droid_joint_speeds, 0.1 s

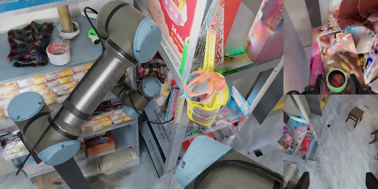R joints -74 -54 -112 -79 83 15, 371 -370 657, 46 0 -89, -1 -100 0, 88. L joints -89 -148 -123 34 122 -38, 566 326 116, 48 54 -70, 75 -67 0, 45. Camera -20 -288 1197, 37 43 -82, 75 -66 0

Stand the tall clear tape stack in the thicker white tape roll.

[0.00, 0.00, 0.00, 0.00, 0.00, 0.00, 0.00, -0.21, -0.20, -0.18, 0.75, 0.15, 0.30, 0.48]
